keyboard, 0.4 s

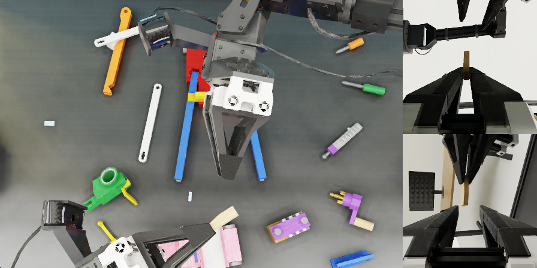R 19 500 104, -18 28 -94, -13 95 30, 23. L -6 514 35, 85 -11 52, -15 -99 2, 6. Camera 780, -1 96 27, 100 1 0

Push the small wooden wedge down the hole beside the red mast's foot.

R> d6 f4 w3 k9 e7 l10 L> a3 f4 w3 i3 e2 x6
